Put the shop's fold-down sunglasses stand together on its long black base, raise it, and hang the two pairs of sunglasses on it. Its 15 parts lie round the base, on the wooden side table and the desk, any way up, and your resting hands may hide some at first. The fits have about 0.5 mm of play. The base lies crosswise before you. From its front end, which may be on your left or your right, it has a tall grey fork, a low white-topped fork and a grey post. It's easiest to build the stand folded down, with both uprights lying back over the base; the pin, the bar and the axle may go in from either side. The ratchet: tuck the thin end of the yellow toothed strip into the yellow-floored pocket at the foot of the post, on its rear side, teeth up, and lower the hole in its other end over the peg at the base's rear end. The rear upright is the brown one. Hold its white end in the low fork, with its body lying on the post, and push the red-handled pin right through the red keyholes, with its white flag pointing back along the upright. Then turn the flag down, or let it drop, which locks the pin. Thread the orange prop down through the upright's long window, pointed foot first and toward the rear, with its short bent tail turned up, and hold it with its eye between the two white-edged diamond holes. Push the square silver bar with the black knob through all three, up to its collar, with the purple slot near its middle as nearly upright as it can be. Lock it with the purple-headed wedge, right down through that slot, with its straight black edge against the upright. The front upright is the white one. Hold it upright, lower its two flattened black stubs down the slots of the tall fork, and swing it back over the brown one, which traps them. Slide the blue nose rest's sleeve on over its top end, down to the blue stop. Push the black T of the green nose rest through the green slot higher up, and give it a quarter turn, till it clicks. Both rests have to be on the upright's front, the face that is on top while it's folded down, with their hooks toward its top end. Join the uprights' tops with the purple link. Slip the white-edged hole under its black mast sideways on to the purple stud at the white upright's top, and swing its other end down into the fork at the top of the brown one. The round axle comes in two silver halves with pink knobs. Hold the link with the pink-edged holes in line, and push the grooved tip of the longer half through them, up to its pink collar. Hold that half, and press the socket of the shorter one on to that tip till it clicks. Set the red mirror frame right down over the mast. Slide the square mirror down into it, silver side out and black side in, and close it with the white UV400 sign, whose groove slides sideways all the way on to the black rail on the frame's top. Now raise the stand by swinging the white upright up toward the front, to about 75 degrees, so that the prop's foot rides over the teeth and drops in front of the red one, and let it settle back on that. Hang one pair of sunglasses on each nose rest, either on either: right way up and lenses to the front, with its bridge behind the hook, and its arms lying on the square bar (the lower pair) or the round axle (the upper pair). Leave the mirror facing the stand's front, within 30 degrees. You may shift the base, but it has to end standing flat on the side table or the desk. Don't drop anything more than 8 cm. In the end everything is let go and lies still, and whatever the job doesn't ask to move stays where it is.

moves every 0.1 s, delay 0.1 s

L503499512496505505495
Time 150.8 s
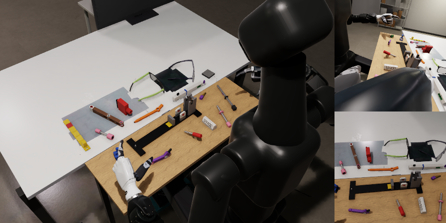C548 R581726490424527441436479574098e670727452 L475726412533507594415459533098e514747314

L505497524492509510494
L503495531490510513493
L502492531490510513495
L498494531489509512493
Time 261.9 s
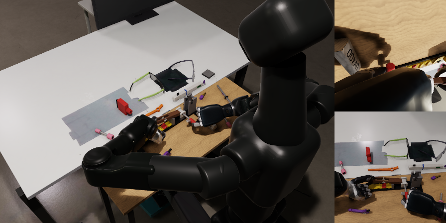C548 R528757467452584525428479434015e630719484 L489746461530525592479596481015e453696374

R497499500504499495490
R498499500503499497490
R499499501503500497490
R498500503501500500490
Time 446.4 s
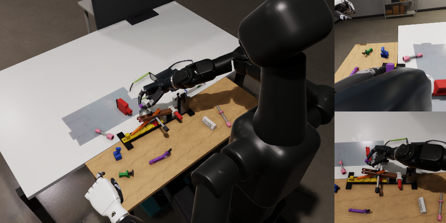C548 R474735466440539430428511568013e574688485 L454725384487548587428435525025e518733295

R503507502
R504507503e499491501
R504506504e498487501
R503504505
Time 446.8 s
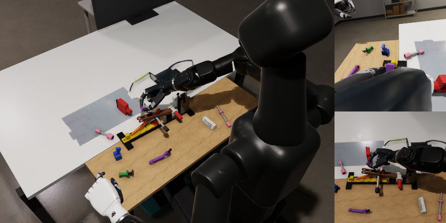C548 R477740467441539430428512568013e574688486 L454725384487548587428435525025e518733295

R500500504
R500499502
R500499501
hold
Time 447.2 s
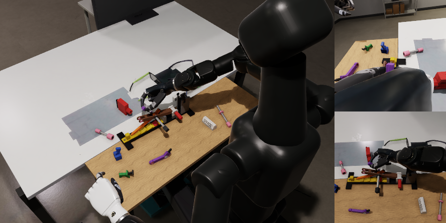C548 R477740468440540430428511568013e574686486 L454725384487548587428435525025e518733295

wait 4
R501502502503500498492
R502506504505500495492
R502505503504500496492
R501503502e493485497
R501503500e492484497
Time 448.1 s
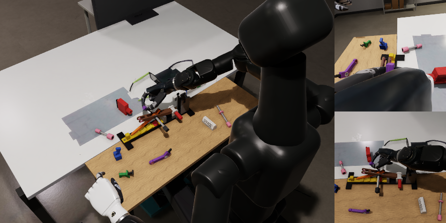C548 R478742469442544432429512569013e573684486 L454725384487548587428435525025e518733295

R500501501
R499502499
R498503497
R497503496e491491494
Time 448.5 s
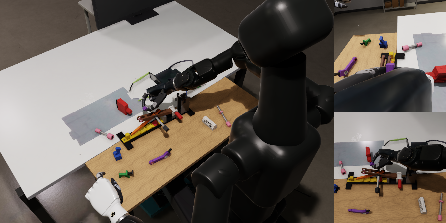C548 R478742469442545432429511569013e571680485 L454725384487548587428435525025e518733295

R497503496e490489494
R500500499499499502492
R501497499496499505492
R504499501495500506492
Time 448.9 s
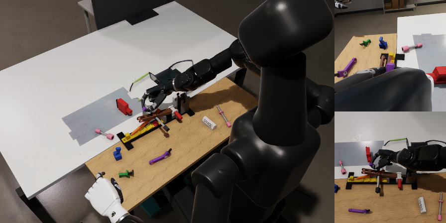C548 R477742469440540431428510569013e571680485 L454725384487548587428435525025e518733295

R506502503495500506492
R505503502496500505492
R505504502496500504492
R504503502497500503492
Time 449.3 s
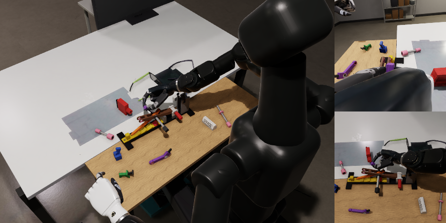C548 R478742470437533429427508568013e574683486 L454725384487548587428435525025e518733295

R504503503497500503492
R503502502
R502502501
hold
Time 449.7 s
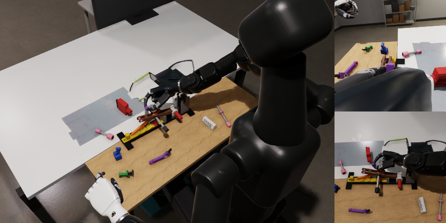C548 R479742470437530428427508568013e575685487 L454725384487548587428435525025e518733295

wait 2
R501502500500501500492
R503505500501502500492
R504507501
R504507502
R503506502
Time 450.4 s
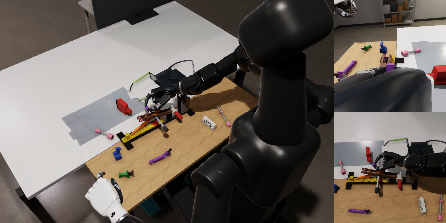C548 R480744471435529429428507569013e576686487 L454725384487548587428435525025e518733295

R504506501
R504506501
R503507501
R502505501
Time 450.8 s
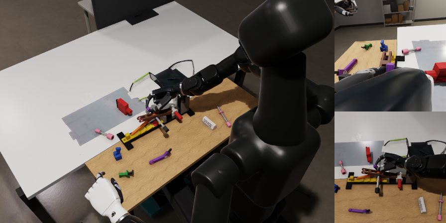C548 R481745471436529429428507569013e577687487 L454725384487548587428435525025e518733295

R501503500
hold
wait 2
R501501500500500500515
R501501500500500500515
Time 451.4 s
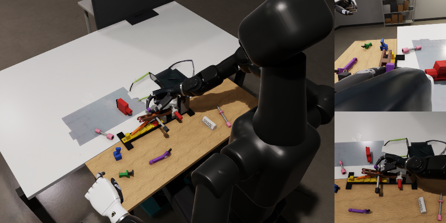C548 R481746471436529429428507569013e577688487 L454725384487548587428435525025e518733295

R500501500500500500511
hold
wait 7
R504495503
R508490506
